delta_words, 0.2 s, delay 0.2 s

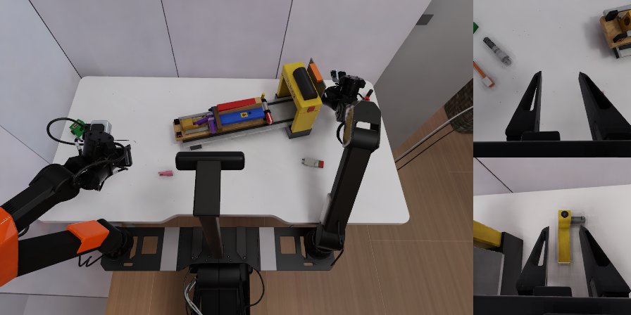R 324 854 737, -35 48 81, 92 35 19, 32. L -315 716 399, 2 65 76, 100 -3 0, 40. Camera 896, 2 89 46, 100 -2 0

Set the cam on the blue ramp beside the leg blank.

R left 4 down 8 away 15 tipnear 1 tipright 2 close 1 L right 0 open 1
